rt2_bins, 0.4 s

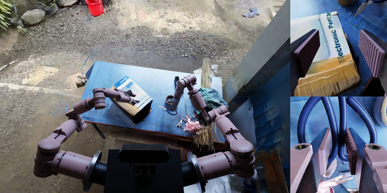R 439 -212 107, 0 1 -100, 96 -28 -1, 18. L 443 62 255, 29 -56 -78, -88 -48 1, 46. Camera -117 -1 1269, 50 0 -87, 0 -100 0

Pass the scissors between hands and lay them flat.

0 110 153 182 127 127 179 255 100 67 124 127 126 86 113
